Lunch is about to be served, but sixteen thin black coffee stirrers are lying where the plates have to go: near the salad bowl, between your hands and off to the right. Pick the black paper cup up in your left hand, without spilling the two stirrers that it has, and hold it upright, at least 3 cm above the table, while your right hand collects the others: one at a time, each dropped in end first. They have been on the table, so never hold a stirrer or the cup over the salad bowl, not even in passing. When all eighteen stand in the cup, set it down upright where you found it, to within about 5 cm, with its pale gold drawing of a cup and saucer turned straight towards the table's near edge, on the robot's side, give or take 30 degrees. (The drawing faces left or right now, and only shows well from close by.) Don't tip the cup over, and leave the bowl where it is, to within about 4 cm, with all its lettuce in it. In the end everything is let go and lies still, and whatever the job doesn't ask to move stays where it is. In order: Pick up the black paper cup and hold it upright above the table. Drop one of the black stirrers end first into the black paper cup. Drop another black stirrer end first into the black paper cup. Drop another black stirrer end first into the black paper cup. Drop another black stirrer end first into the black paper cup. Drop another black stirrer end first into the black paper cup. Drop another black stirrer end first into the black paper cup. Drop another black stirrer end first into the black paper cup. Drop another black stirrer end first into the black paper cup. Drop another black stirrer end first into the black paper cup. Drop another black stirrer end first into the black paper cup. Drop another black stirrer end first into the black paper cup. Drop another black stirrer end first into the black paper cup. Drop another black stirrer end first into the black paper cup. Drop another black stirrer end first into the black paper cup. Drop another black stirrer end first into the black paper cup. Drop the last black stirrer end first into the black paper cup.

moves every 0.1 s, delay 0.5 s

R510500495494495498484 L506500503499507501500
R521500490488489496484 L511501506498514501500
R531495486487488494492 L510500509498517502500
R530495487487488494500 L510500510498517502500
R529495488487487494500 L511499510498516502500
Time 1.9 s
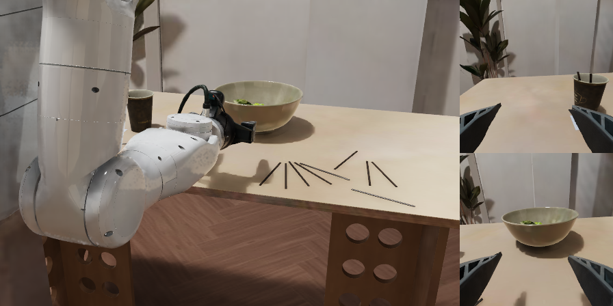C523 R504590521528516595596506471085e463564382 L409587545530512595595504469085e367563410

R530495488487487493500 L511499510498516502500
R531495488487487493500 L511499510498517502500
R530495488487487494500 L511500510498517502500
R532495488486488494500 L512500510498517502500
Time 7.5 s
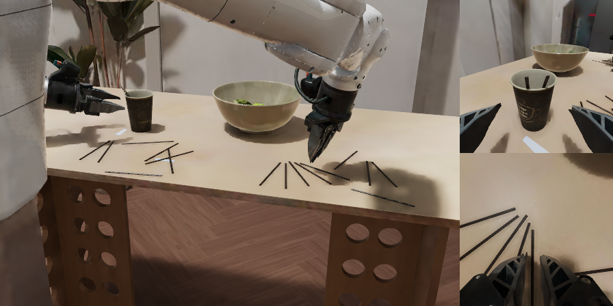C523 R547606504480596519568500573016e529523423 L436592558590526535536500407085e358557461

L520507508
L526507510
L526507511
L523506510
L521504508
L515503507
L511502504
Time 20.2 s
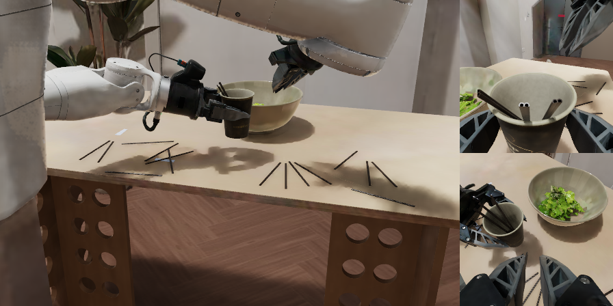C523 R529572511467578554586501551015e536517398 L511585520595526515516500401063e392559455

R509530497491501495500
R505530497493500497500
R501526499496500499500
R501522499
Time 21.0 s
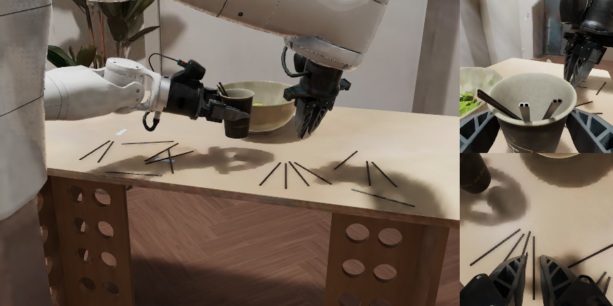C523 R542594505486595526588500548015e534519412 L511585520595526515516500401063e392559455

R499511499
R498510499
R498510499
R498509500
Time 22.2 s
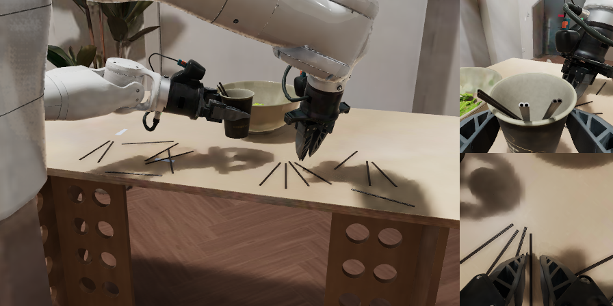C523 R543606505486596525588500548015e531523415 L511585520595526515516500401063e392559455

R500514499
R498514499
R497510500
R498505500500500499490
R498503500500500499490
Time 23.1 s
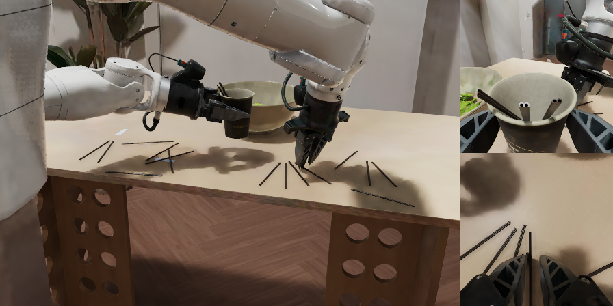C523 R543610505487596525588500548012e531525416 L511585520595526515516500401063e392559455

R500492498
R500482498
R490465503507499504500
R480454506514499508500
R489472500509500505500
R499494495
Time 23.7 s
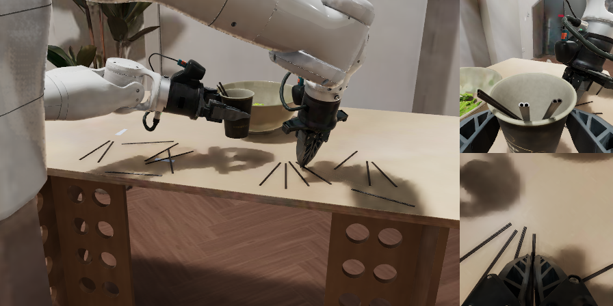C523 R542610505487596525588499548003e531525415 L511585520595526515516500401063e392559455

R500502498
hold
hold
hold
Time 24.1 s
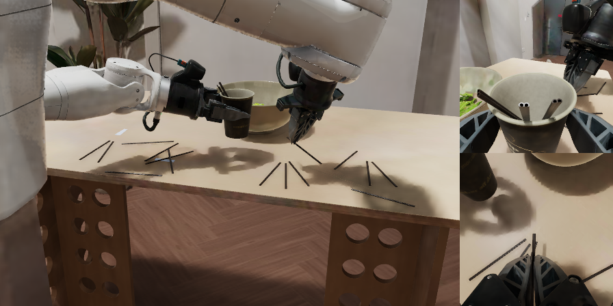C523 R537596507481592535588500548003e533522409 L511585520595526515516500401063e392559455

hold
R493478504507501503500
R487457509514502507500
R489448507517502508500
R489451505516502508500
R488454505515502508500
R486455506516502508500
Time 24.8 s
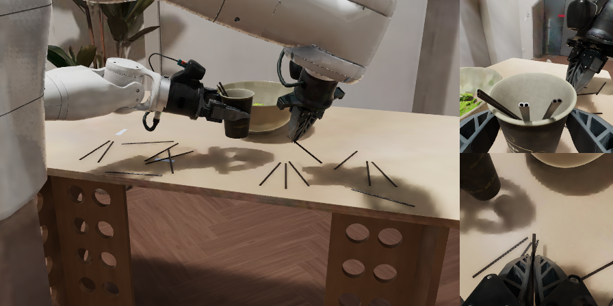C523 R536594506479590537588500548003e534521405 L511585520595526515516500401063e392559455

R482458508516502507500
R479462509515501507500
R473468513515501508500
R471472516515502508500
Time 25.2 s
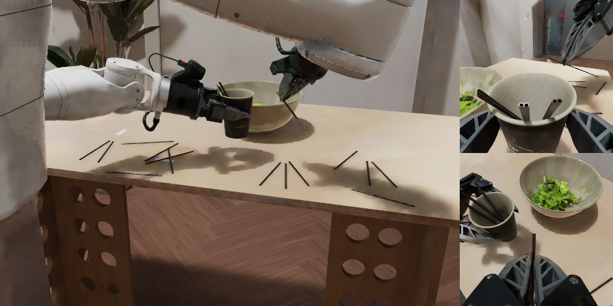C523 R530573511470575559589500545003e536517395 L511585520595526515516500401063e392559455

R470481515512501507500e494519499
R471487514510500507500e492525503
R470491516510501507500
R470493517511501507500
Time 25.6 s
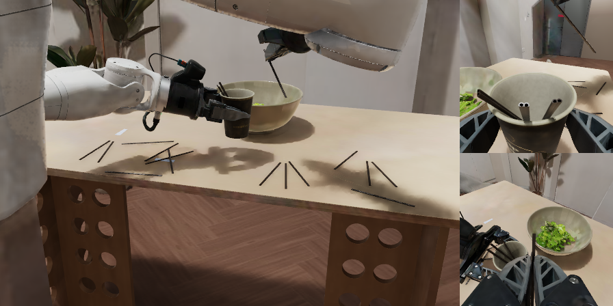C523 R522554517464554576590499543003e536514388 L511585520595526515516500401063e392559455

R477509512508500505500
R486526507505500504500
R495532503
R499529500
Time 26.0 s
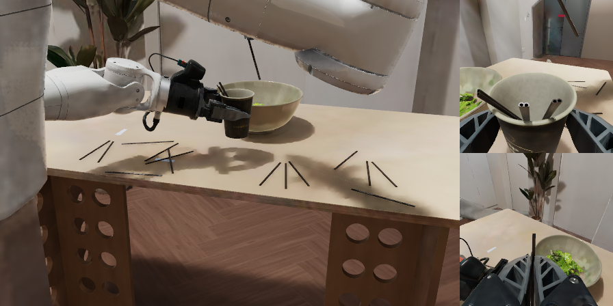C523 R511545524462536585591500541003e534520388 L511585520595526515516500401063e392559455

R501523499
R500514499
R500512498
R500511499
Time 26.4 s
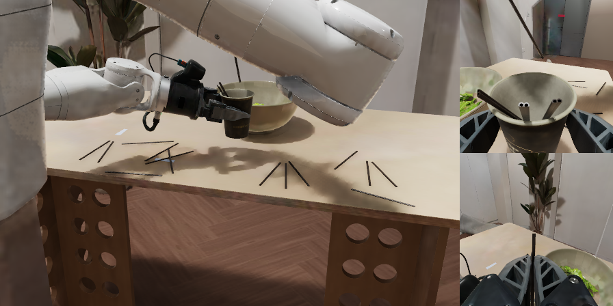C523 R504549528461524589592501540003e531528389 L511585520595526515516500401063e392559455

R500513498
R500510499
R500510499
R500508499
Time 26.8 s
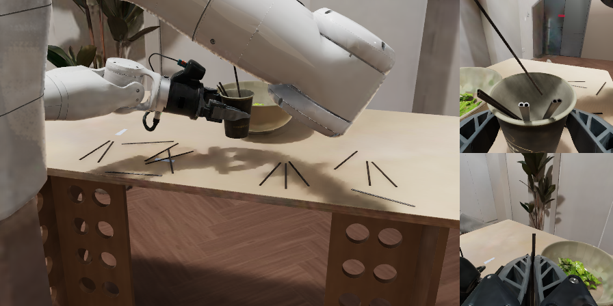C523 R505556528461524589592501540003e529531390 L511585520595526515516500401063e392559455

R499502499499500500513
R498497499499500500513
R499496500500500500508
hold
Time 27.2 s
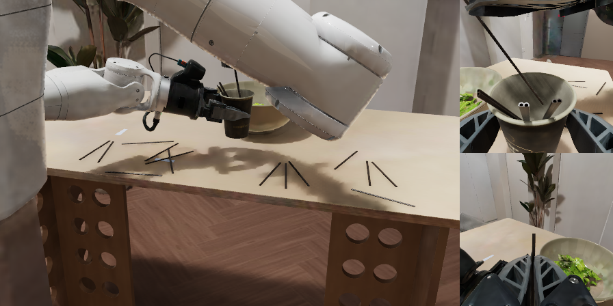C523 R506560528461524589592502540003e528532390 L511585520595526515516500401063e392559455

hold
hold
hold
R510493491494503499500
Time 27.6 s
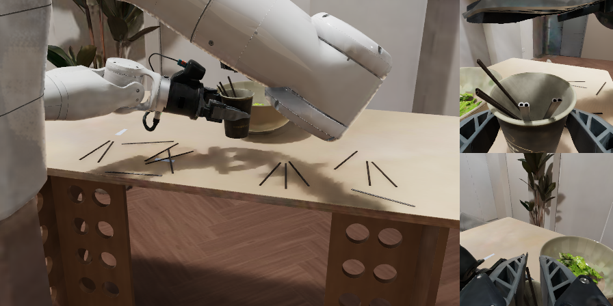C523 R505560528461524589592502540015e528532390 L511585520595526515516500401063e392559455

R519486482488507498500
R523485477486508496500
R521493475484508495500
R520506477483508495500
R519515479483509496500
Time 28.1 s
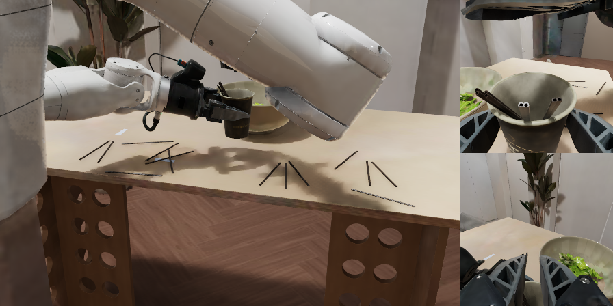C523 R506560527462526589592503539015e529531389 L511585520595526515516500401063e392559455

R517524481484509497500
R515526483485508497500
R513529484485508497500
R511528487487508498500
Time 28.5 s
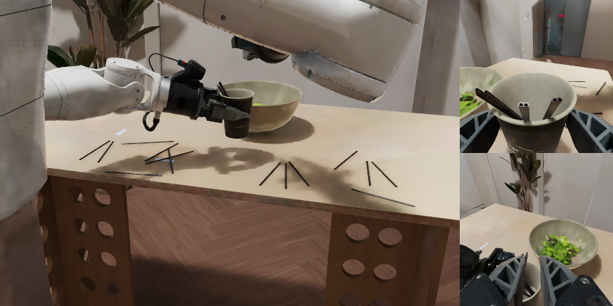C523 R515556519474546585596506526015e534519383 L511585520595526515516500401063e392559455

R510528489487507498500
R511529488487508498500
R510528491489507499500e499508512
R508530491489506499500e500505513
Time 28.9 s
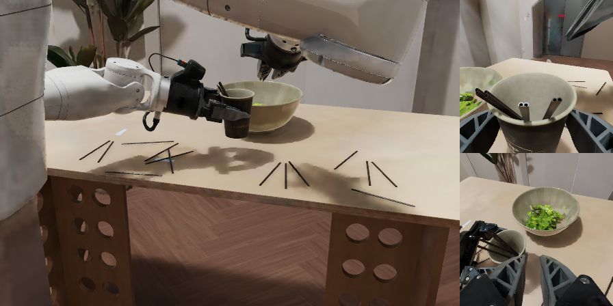C523 R523566511488566574599506511015e535516383 L511585520595526515516500401063e392559455

R509531492490506498500
R506530495493505499500
R501531496495503500500e499505509
R501528497496501500500e501499508
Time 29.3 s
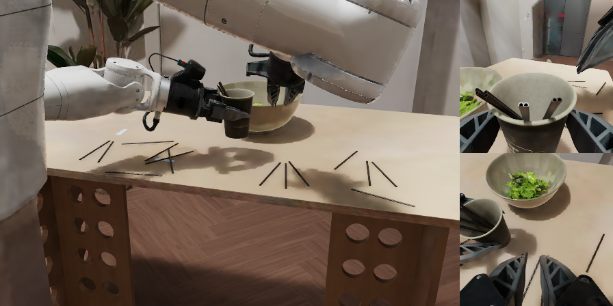C523 R528579505498579561600503499015e533521386 L511585520595526515516500401063e392559455

R503521498497501499500
R502510500
R498510500
R499512500e503494504
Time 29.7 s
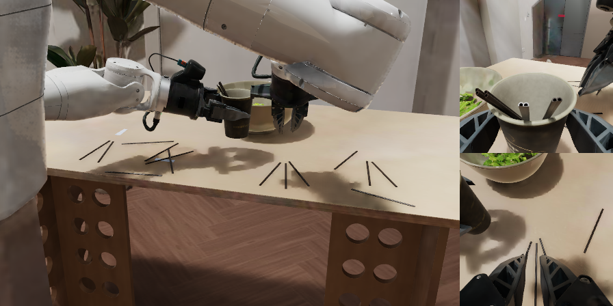C523 R532591502504586550600501490015e533525390 L511585520595526515516500401063e392559455

R498514499e503493505
R502508500
R501505501
R499508499
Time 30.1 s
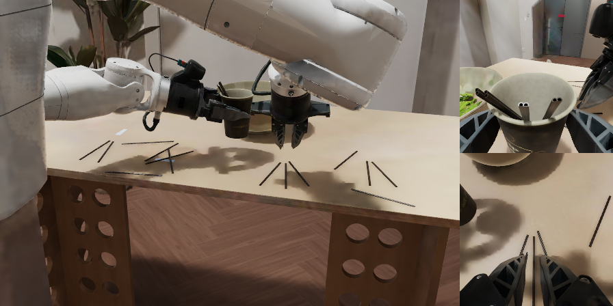C523 R533599501506588547599499489015e533525392 L511585520595526515516500401063e392559455

R498509499
R498510499
R497506499e502496504
R497503499e502495504
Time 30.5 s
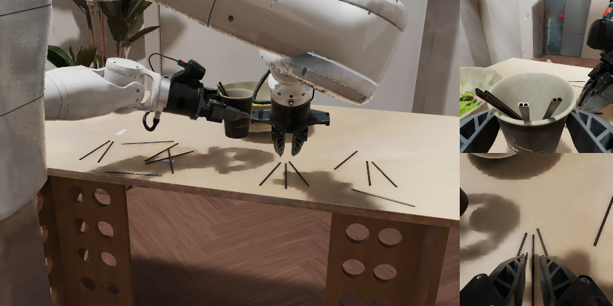C523 R533603501506588547599499489015e533524393 L511585520595526515516500401063e392559455

R501498500
R501499501
hold
hold
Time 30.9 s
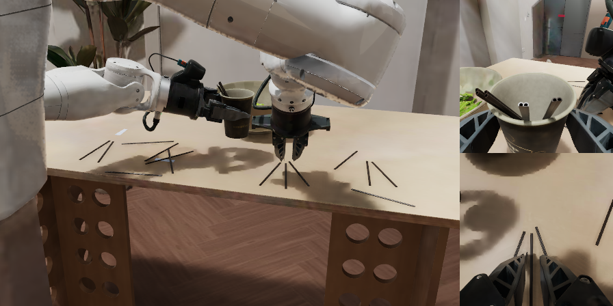C523 R533606501506588547599500489015e533524394 L511585520595526515516500401063e392559455

hold
hold
R499506501
R498513501
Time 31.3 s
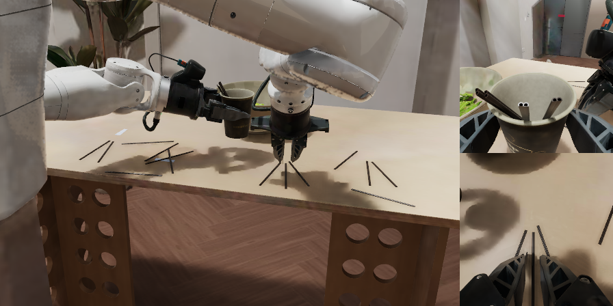C523 R533606501506588547599500489015e534523394 L511585520595526515516500401063e392559455

R498513500
R498511499
R499506500499500500490
R498503499499500501490
R500502498
R501502498
R501502498
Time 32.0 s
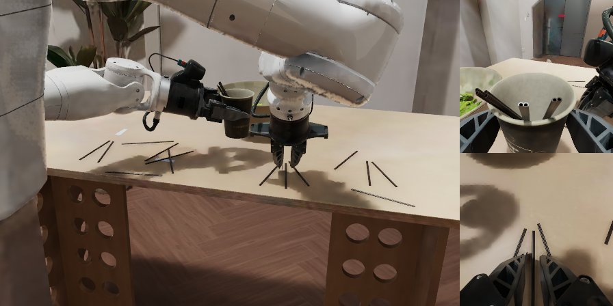C523 R533610501506588547599499489015e533525395 L511585520595526515516500401063e392559455

R501502498
R501492498
R500482498
R491464507509500498500
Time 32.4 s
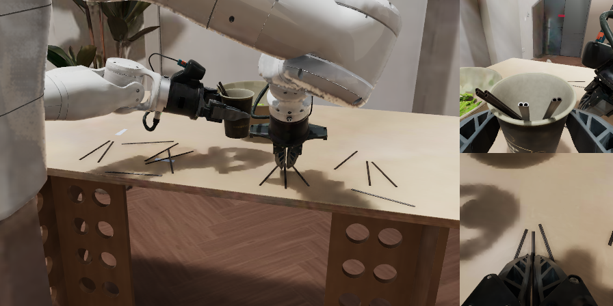C523 R532610501505588547599500489003e533525395 L511585520595526515516500401063e392559455

R483452515517500497500e508476482
R486472506510499499500e506483488
R496491499
R500498500
R499498501
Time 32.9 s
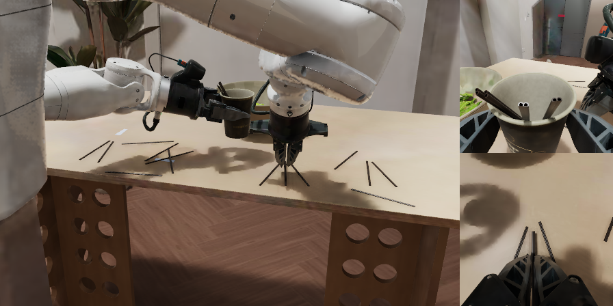C523 R532606501505587548599500489003e534523394 L511585520595526515516500401063e392559455

R499497502
R499497502
R499498502
hold
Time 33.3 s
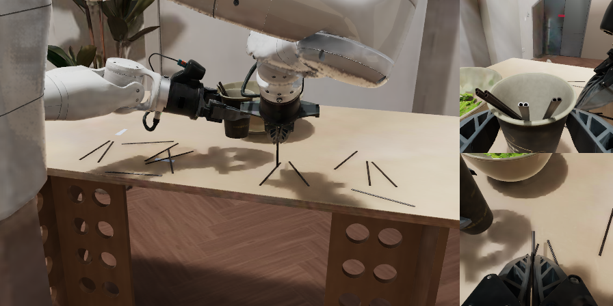C523 R528597503507581558599500489003e535518390 L511585520595526515516500401063e392559455

hold
R493479501508496501500
R486460501515492502500
R488455495516491502500
R488457493515491502500
R488459495515491501500
R487459497516491501500
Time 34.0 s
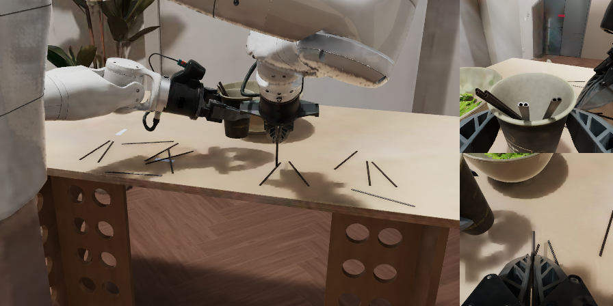C523 R527594504505580560599501490003e536516389 L511585520595526515516500401063e392559455

R487462502515491502500
R486465506515491502500
R486467514516492502500
R486469519516492503500
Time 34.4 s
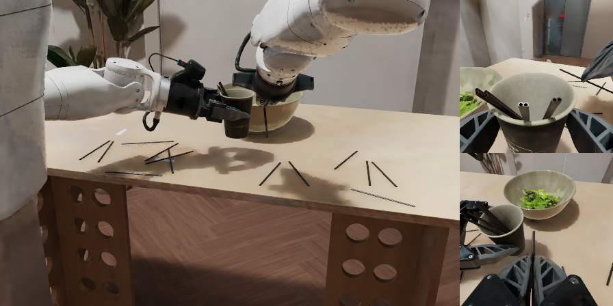C523 R520575505493562578600506504003e537502382 L511585520595526515516500401063e392559455

R484470528517491503500
R484471535517491503500
R484478536517492504500
R485483535516492504500
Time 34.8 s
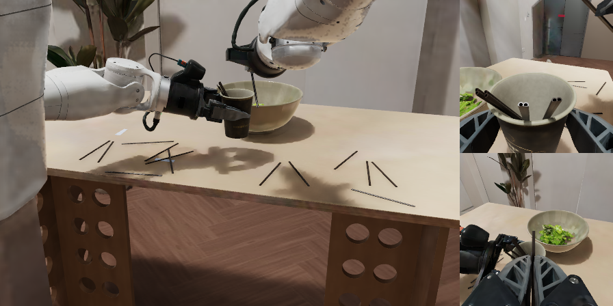C523 R513558508480540589598507519003e537494379 L511585520595526515516500401063e392559455

R490492521509496503500
R496509511505499502500e493527509
R498526505504499501500e491528507
R498526502
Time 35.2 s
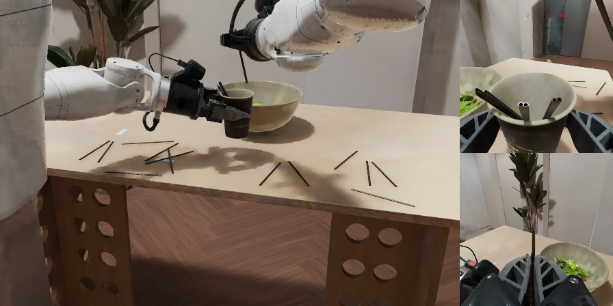C523 R507546519466518593594503533003e537504383 L511585520595526515516500401063e392559455

R498523499
R499522497
R499526496
R499517498
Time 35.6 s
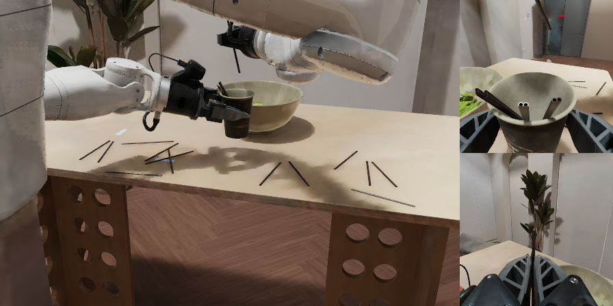C523 R504545527460504592592500540003e535518389 L511585520595526515516500401063e392559455

R500514498
R500513498
R500514498
R499511498
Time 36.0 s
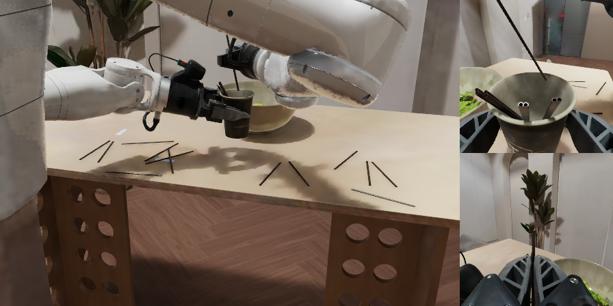C523 R503554526460503592592501540003e533524390 L511585520595526515516500401063e392559455

R499511498
R499509498
R499503499499499500513
R499498500499499500513
